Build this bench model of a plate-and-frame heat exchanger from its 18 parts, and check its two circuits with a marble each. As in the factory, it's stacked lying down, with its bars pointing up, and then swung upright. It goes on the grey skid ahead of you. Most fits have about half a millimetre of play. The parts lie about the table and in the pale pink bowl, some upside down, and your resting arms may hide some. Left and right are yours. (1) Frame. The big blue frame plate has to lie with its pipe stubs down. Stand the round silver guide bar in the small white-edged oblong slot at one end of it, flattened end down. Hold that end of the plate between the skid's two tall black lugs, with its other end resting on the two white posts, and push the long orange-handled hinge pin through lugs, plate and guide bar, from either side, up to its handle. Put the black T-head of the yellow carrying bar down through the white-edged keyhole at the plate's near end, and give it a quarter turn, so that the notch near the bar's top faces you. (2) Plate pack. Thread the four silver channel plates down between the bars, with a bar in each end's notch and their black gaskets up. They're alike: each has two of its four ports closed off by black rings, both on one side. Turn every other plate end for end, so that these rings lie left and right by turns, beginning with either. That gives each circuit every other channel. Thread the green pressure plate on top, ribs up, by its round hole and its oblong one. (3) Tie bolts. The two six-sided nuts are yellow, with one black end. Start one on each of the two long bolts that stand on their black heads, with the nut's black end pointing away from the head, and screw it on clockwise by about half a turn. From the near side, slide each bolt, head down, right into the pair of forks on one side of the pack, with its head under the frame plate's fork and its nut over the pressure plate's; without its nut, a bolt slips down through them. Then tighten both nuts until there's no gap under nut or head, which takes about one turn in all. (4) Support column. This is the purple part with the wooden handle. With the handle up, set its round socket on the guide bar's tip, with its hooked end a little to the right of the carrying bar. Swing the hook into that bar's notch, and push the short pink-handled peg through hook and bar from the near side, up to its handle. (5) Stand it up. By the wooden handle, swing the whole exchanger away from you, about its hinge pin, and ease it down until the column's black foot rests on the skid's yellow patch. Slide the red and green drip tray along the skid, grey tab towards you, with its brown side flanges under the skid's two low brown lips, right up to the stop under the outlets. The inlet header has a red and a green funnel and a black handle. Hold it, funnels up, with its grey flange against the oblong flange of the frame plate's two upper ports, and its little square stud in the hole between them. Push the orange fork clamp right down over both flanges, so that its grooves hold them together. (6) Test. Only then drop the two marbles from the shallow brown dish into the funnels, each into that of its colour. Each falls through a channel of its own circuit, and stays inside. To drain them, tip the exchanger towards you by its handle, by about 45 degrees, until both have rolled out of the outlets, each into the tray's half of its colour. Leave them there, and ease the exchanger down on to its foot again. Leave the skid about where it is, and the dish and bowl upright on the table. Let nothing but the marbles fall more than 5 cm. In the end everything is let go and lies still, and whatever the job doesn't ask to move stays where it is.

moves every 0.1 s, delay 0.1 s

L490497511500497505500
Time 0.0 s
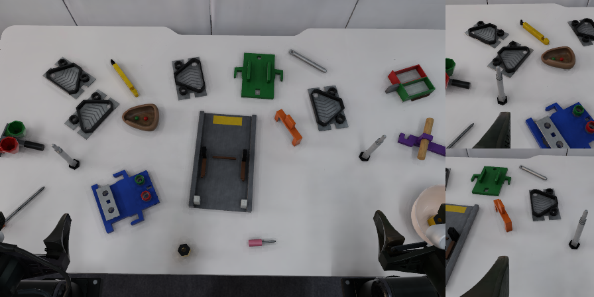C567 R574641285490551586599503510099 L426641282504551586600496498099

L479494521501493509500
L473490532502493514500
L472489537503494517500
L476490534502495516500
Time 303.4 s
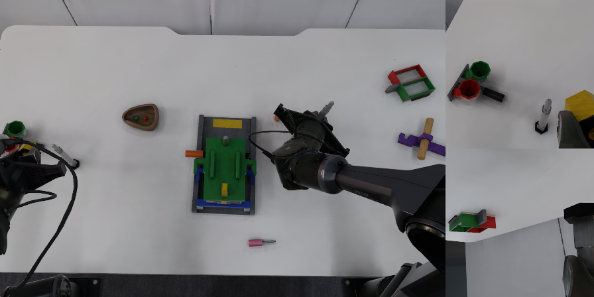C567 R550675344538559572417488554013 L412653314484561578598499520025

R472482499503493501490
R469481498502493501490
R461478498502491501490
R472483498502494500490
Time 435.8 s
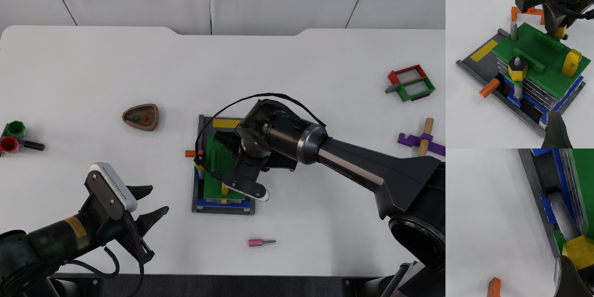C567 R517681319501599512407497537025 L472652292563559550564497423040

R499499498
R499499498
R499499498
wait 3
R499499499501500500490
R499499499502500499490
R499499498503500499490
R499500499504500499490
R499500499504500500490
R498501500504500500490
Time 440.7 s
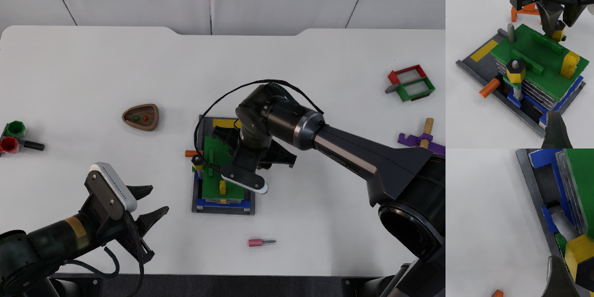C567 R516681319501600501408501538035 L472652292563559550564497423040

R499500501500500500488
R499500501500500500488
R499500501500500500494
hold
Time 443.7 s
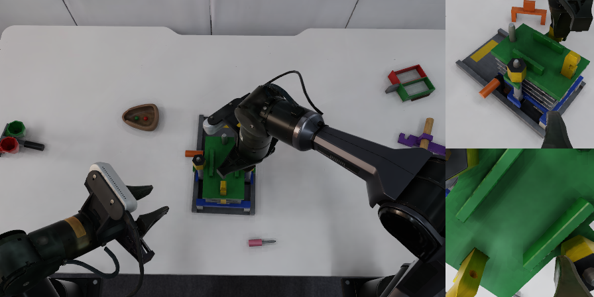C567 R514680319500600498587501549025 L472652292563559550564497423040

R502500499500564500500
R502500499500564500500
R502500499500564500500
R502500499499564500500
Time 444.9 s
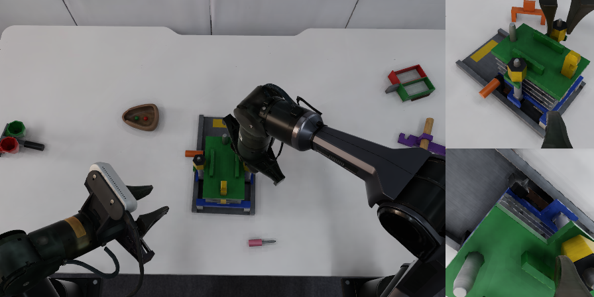C567 R515681320499600499561500421025 L472652292563559550564497423040

hold
R501500500500501500511
R501500500500501500511
R501500500500500500506
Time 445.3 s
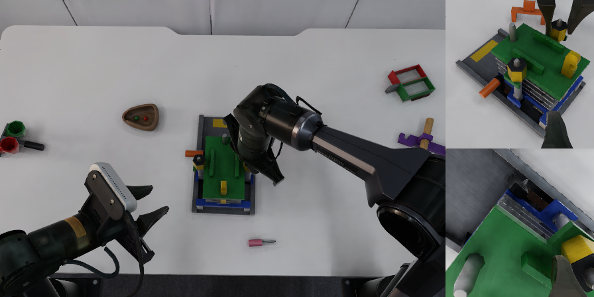C567 R515681320499600499559500419035 L472652292563559550564497423040

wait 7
R501489501503497501500
R501478502505495503500
R503471507508494504500
R505470510509493505500
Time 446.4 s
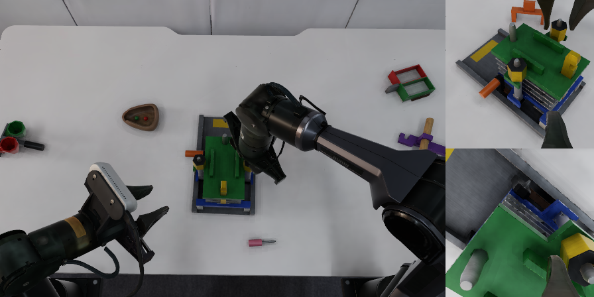C567 R515676321497600503561504421035 L472652292563559550564497423040

R515481518510494504511
R524491525510495502511
R527499529510497501506
R528502530510497501500
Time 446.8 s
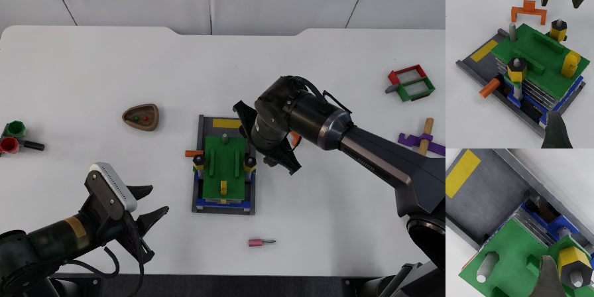C567 R522672326495599511565512425046 L472652292563559550564497423040

R530503529510497501500
R532503529511496500500
R521501521508497501500
R522500520508496500500
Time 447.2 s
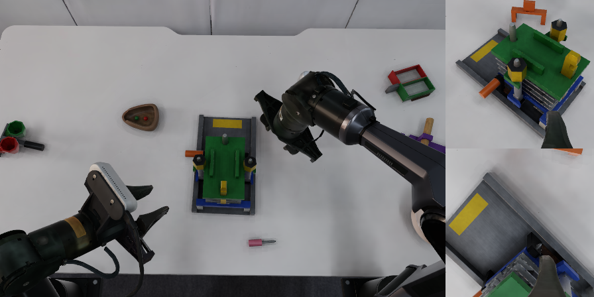C567 R533675334495598519566517427046 L472652292563559550564497423040

R527501521509496499500
R533503523510496499500
R524501518508497499500
R525501517508496499500
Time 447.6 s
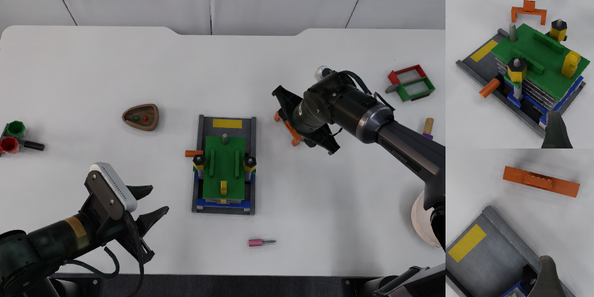C567 R543677340497597525568520430046 L472652292563559550564497423040

R529501517509496498500
R536502519510496497500
R525500515508497498500
R526500513508496497500
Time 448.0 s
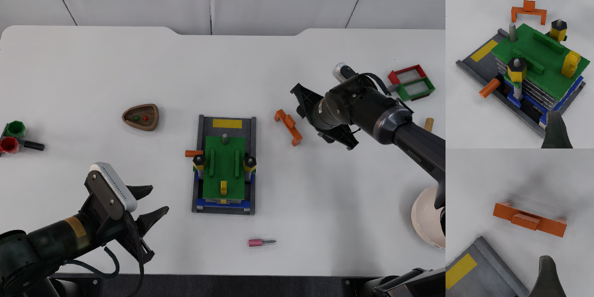C567 R553679344499595530570522432046 L472652292563559550564497423040

R530501512509495497500
R538502513510495496500
R527500511508496497500
R527500510508495496500
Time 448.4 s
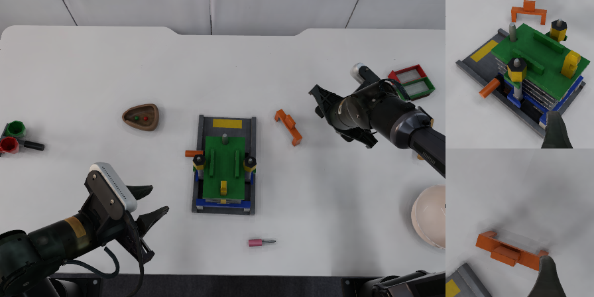C567 R564681346502593536573523436046 L472652292563559550564497423040

R531500508509495495500
R539502508510495494500
R528500507508496496500
R528500505508495495500
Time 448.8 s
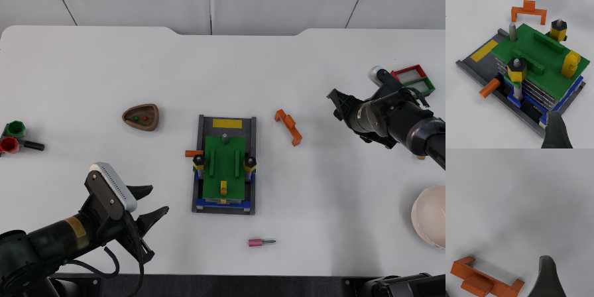C567 R575683347506591541576523440046 L472652292563559550564497423040

R531500503508494494500
R538501502509494493500
R527499503507495494500
R527499501507495494500
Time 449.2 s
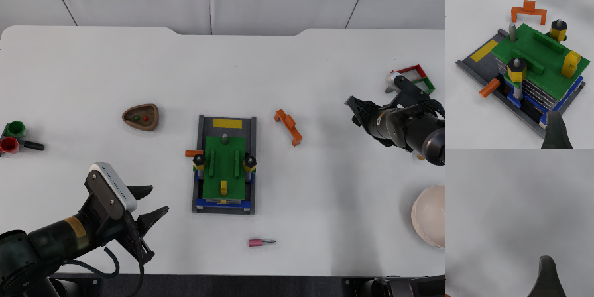C567 R586685346509588546580521444046 L472652292563559550564497423040

R531500498508494493500
R538501496509494491500
R526499499507495493500
R525499497507494492500
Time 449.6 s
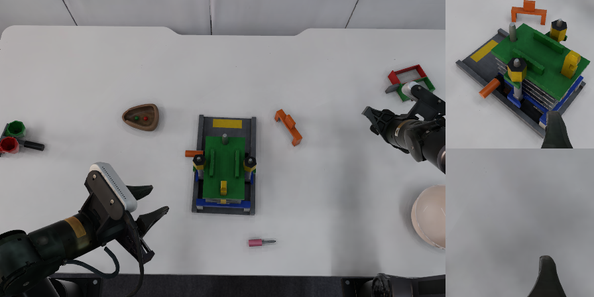C567 R597687343514585550585516449046 L472652292563559550564497423040

R529500494508495492500
R536501489507493493500
R523499494507496493500
R509497500506497496500
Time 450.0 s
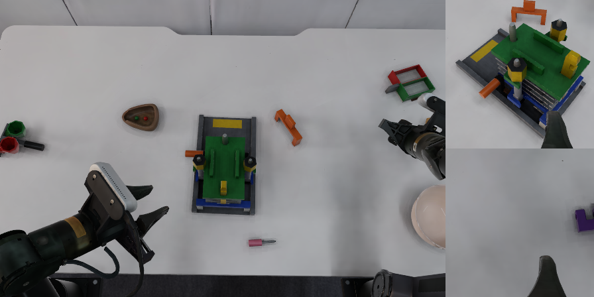C567 R608689339518582554588512453046 L472652292563559550564497423040

R512498497507497493500
R523502491508496489500
R534504486508496486500
R529500491507498488500
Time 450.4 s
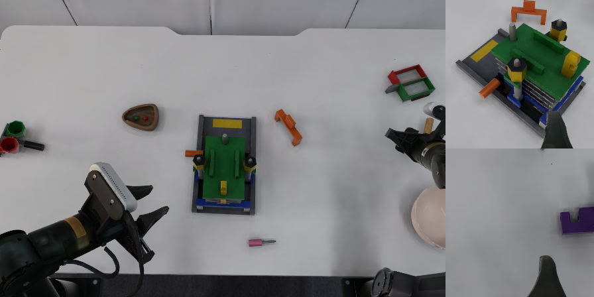C567 R613690335521578559591507458046 L472652292563559550564497423040

R524503498506499491500
R521507502505499493500
R521509503505499493500
R518507503504499494500
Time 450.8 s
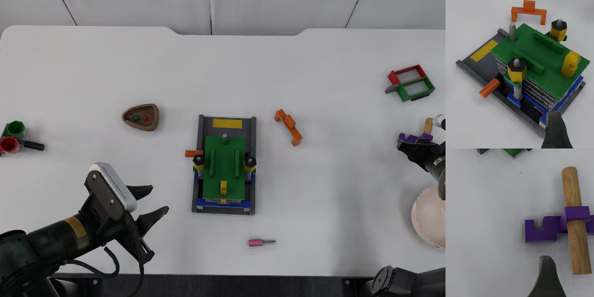C567 R620693334526574562592501460046 L472652292563559550564497423040

R512505506504499496500
R508504509503500498500
R505504511503500499500
R506502512503500499500
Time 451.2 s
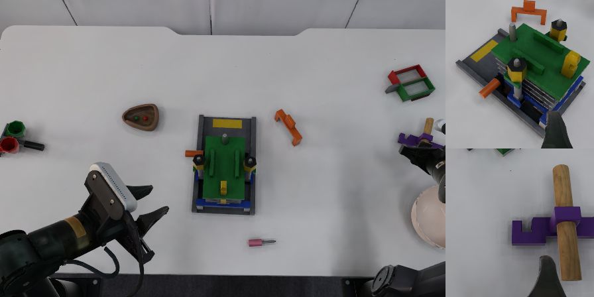C567 R622697334526574562592500461046 L472652292563559550564497423040

R506500514504500498500
R506499515504500498500
R506499515504500498500
R506497513504500498500
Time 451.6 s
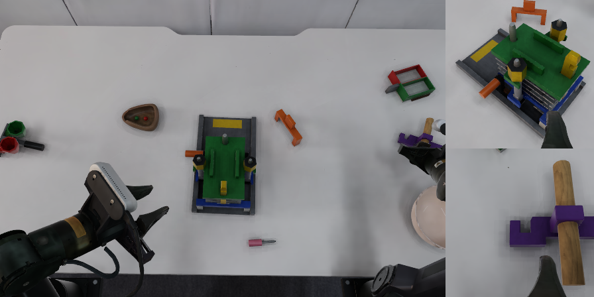C567 R623699336527574562592499461046 L472652292563559550564497423040

R505495511504500498500
R504494510504500498500
R503494509504500498500
R503494509504500498500
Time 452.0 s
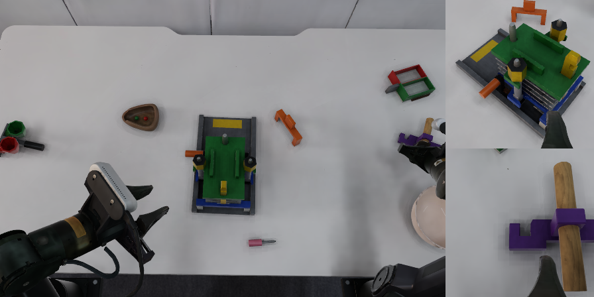C567 R623699336527574562592499461046 L472652292563559550564497423040

R503494509504500499500
R503495507503500499500
R502497504
R501499502
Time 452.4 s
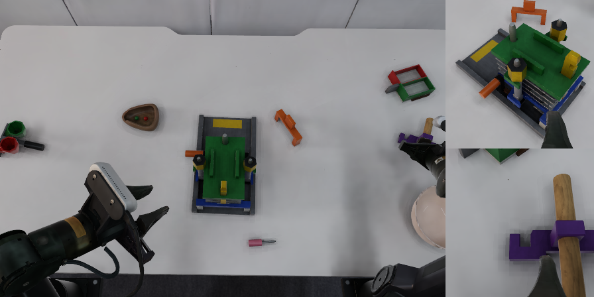C567 R624698338528572564592499461046 L472652292563559550564497423040

hold
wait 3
R503507508
R506513514
R506512514
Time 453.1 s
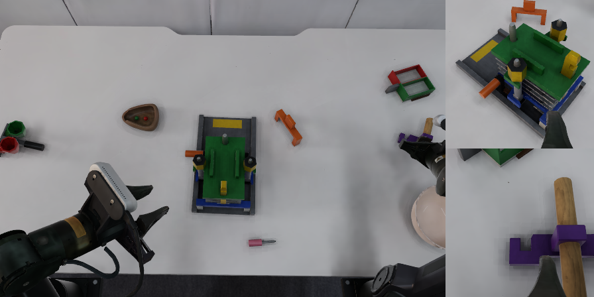C567 R625700341527572564592500461046 L472652292563559550564497423040

R506511512
R506510511501500499500
R505509510
R503506507
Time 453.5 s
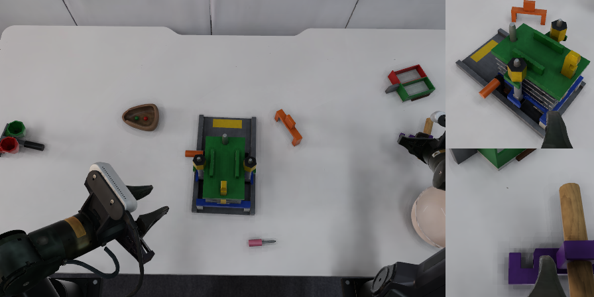C567 R627704344527571565592500461046 L472652292563559550564497423040

R503505506
R503505506
R503506506
R503506506
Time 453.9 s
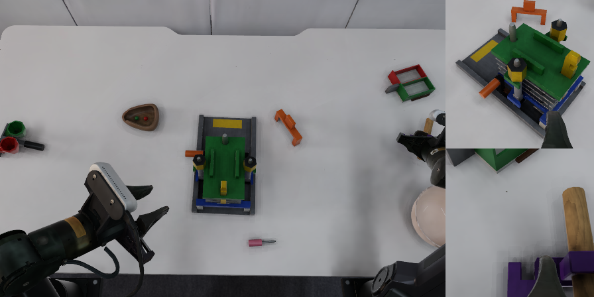C567 R628706347527571565592500461046 L472652292563559550564497423040

R503505506
R502503504
R501501502
hold
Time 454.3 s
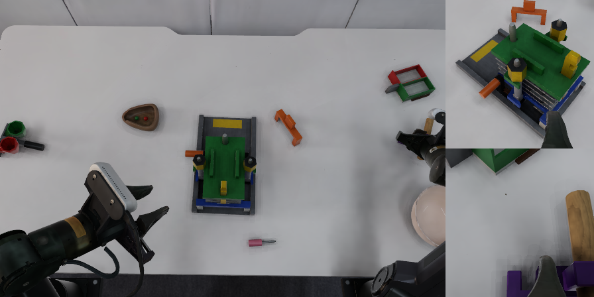C567 R628707348527571565592500461046 L472652292563559550564497423040

hold
hold
R500500500500500499460
R500500500500500500460
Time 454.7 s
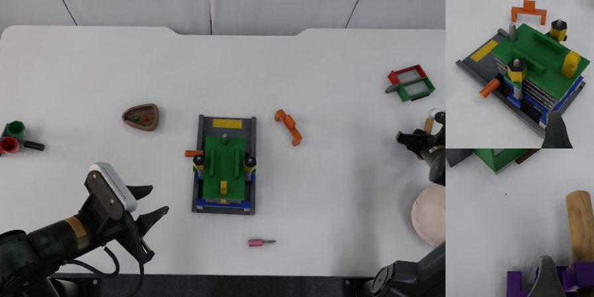C567 R628707348528571565592500461031 L472652292563559550564497423040

R500500500500500500469
R500500499500500500478
R500500500500500500478
R500501500500500500478
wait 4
R500488500
R499477500
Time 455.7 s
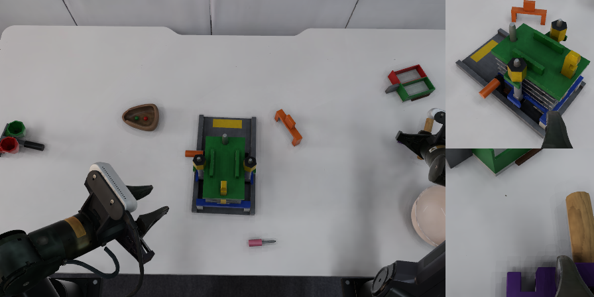C567 R628707348528571565592499461024 L472652292563559550564497423040

R495466502499498499490
R492459505498496497490
R480460511495490494490
R470463515492486492490
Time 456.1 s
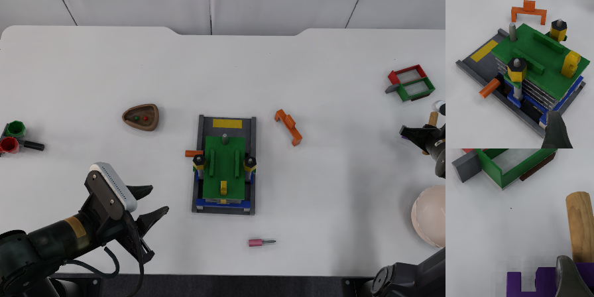C567 R626697350527572564593496465024 L472652292563559550564497423040

R462470515490483491490
R461475513490483493490
R469482508492487495490
R467484506493487497490
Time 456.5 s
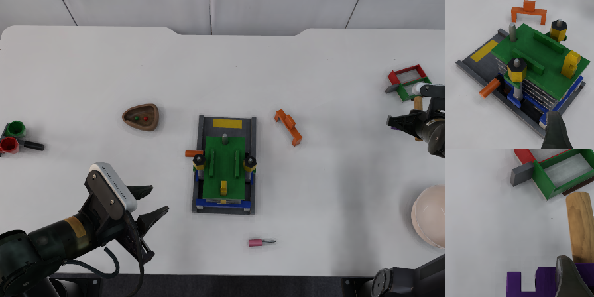C567 R613690354521576561598486484024 L472652292563559550564497423040

R463484506493485497490
R466484505494487497490
R464484504495486497490
R462484503495486498490
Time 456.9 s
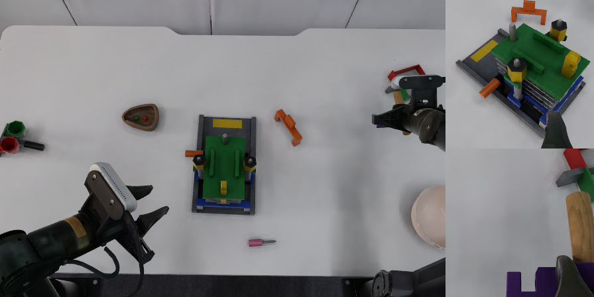C567 R602687356513580558599483502024 L472652292563559550564497423040

R466485502495487498490
R464485500495486499490
R462485499495484500490
R465486498496485500490
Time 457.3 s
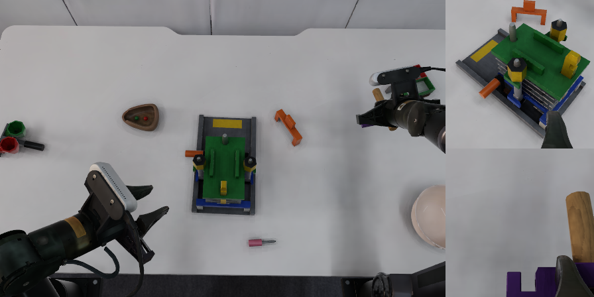C567 R590684356505584554597483519024 L472652292563559550564497423040

R462485497497484501490
R460485496497484501490
R464486495497485501490
R463486494497485502490
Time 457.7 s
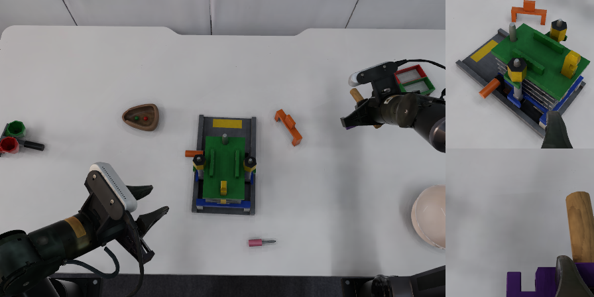C567 R578682355494586550592485536024 L472652292563559550564497423040

R460485492497483502490
R464485492498485502490
R463485491498484503490
R461484489498483503490
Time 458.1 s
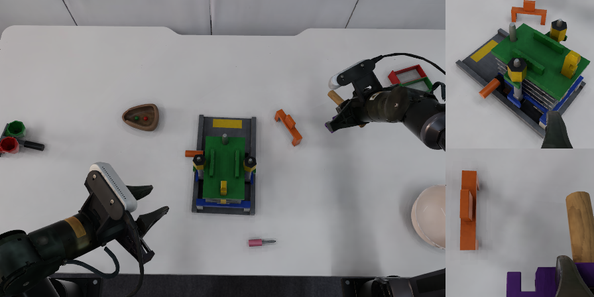C567 R566680352485588546585488552024 L472652292563559550564497423040

R466485490498485503490
R464485488498484503490
R462484486499482504490
R466485487499484503490
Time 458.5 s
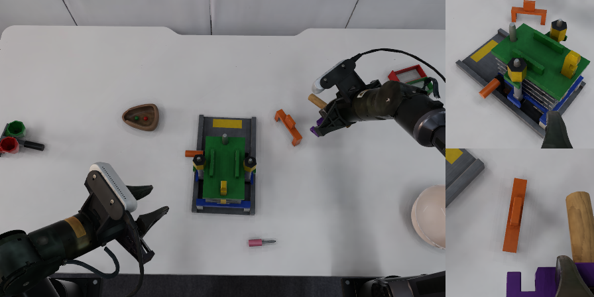C567 R555677349474588539574492566024 L472652292563559550564497423040

R465484485499483504490
R463483483499482504490
R468484485500484504490
R466484482500484505490
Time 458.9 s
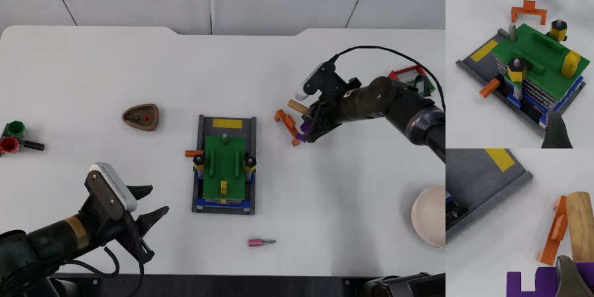C567 R544674345465588532561496579024 L472652292563559550564497423040

R464483481500482505490
R469484483499485505490
R468483480499483505490
R466483477499482506490
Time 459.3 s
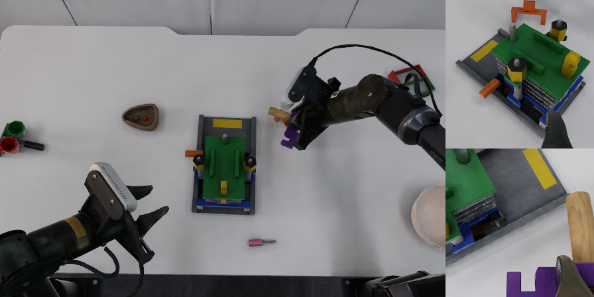C567 R534671340456586525548499588024 L472652292563559550564497423040

R471485479500484505490
R469484477500483506490
R467483475500481507490
R473484479500484506490
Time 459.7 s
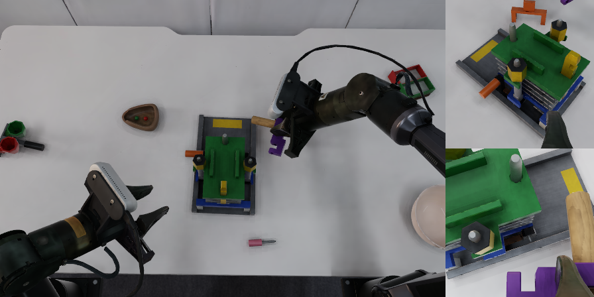C567 R525669334448584517531500595024 L472652292563559550564497423040

R471484476500483506490
R469485473500481507490
R475487477500484506490
R473487474499483507490
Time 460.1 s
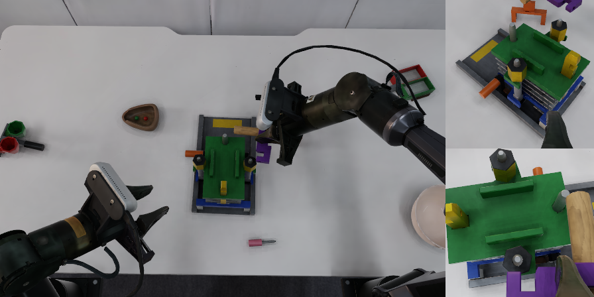C567 R516665327441580508514501599024 L472652292563559550564497423040

R472488473499482508490
R476490476499485507490
R478494477499485507490
R480496479499486506490
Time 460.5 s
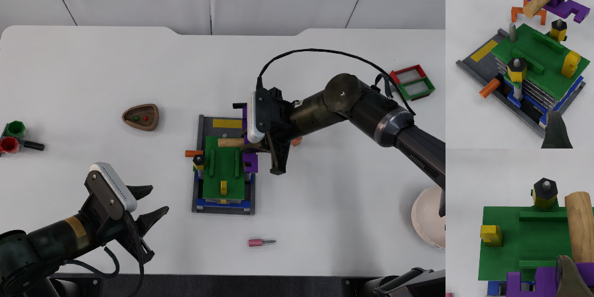C567 R509663321436577499499500600023 L472652292563559550564497423040

R481497479499487506490
R483497481498488506490
R488500486498491505490
R492503489498494503490
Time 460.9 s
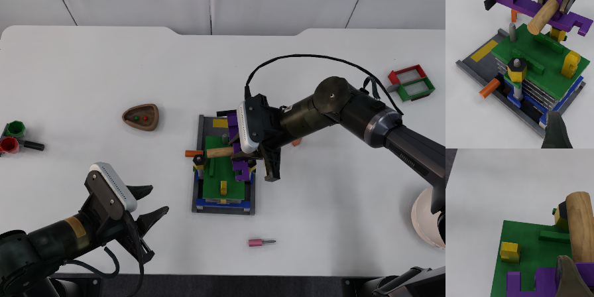C567 R504664317433573492487500599023 L472652292563559550564497423040

R495504492499496502490
R496505492498497502490
R497507493498498502490
R497508493498498502490
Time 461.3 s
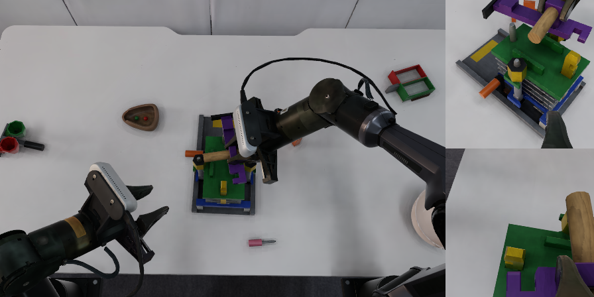C567 R503666317432573490485500599023 L472652292563559550564497423040

R498506494
R498503494
R499501494
R499500494
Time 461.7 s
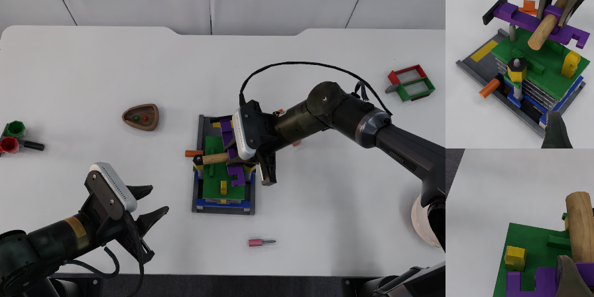C567 R503667317432572490484499599023 L472652292563559550564497423040

R499499494
R499499494
R500499494
R500499495
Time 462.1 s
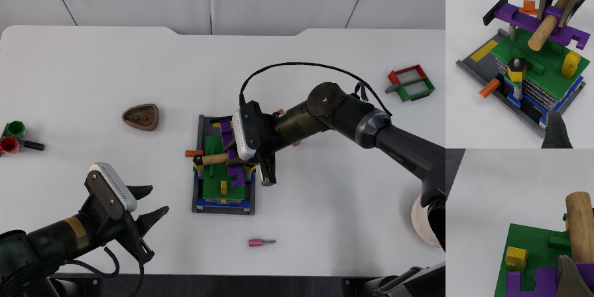C567 R503668316431572489484500599023 L472652292563559550564497423040

R500499496
R500498497
R500498498
R500499498
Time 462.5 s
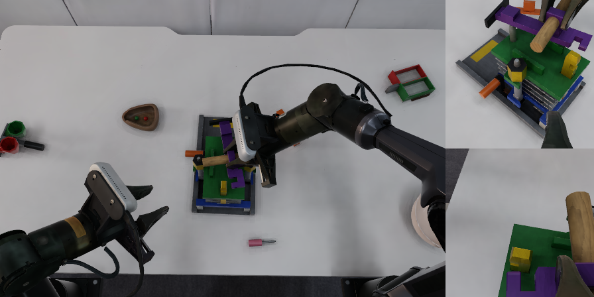C567 R503668315431572488484501599023 L472652292563559550564497423040

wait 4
R500501500
R500502499501499500490
R500503499
R500503500
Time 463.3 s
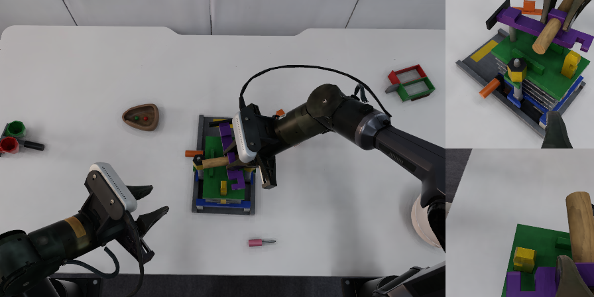C567 R503668314431572487482501598024 L472652292563559550564497423040

R500503501
R500504501
R500505502
R500505502
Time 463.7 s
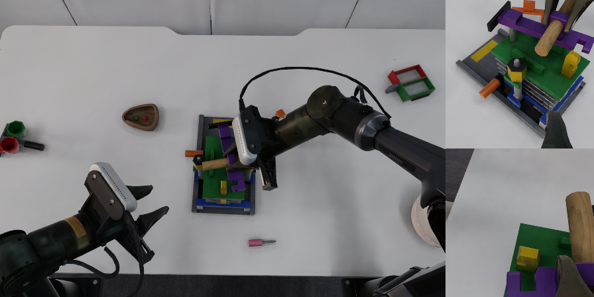C567 R503669314431571486481501598024 L472652292563559550564497423040

R500506503
R500507504
R500506504
R500506504
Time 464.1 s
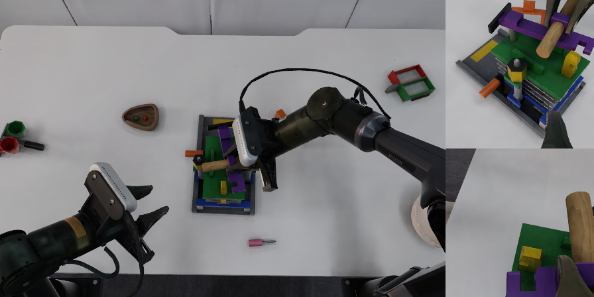C567 R503669313431571486481500598024 L472652292563559550564497423040

R500505504
R500505504
R500505504
R500505504
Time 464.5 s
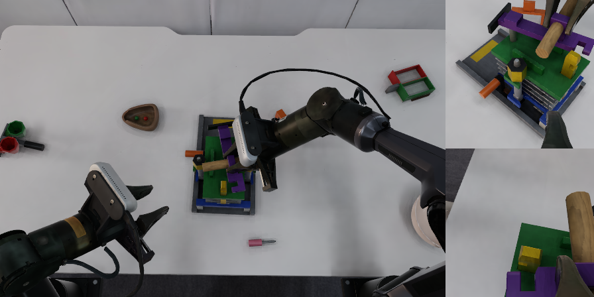C567 R503669314431571487482500598024 L472652292563559550564497423040

R500503502
hold
hold
hold
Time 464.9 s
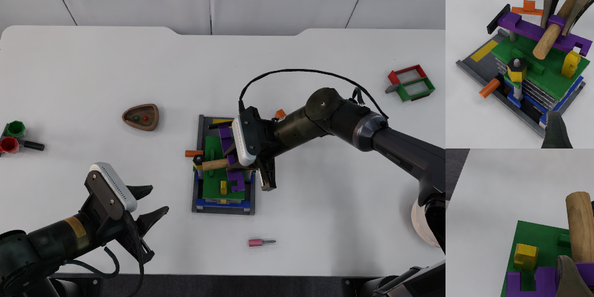C567 R503670314431572488482500598024 L472652292563559550564497423040

R500503500
R500506501
R500508501501500500490
R500509501
R500506501
R500503501
